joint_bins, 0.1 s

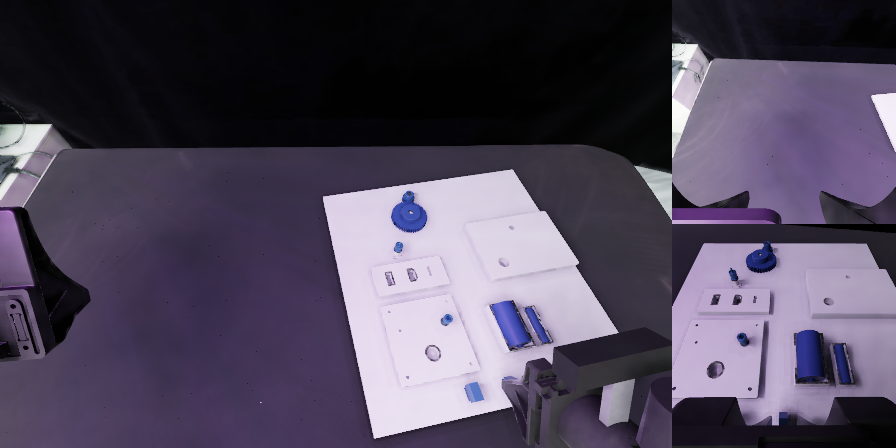R joints 1 53 18 -7 -4 -3, 250 -235 31, 75 9 -66, 11 -99 0, 25. L joints 1 71 71 -42 -1 1, 332 256 214, 74 2 -68, 1 -100 -2, 73. Camera 215 6 491, 55 -5 -84, -8 -100 1

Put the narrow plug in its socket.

129 128 127 128 130 129 81 128 128 128 128 128 128 255
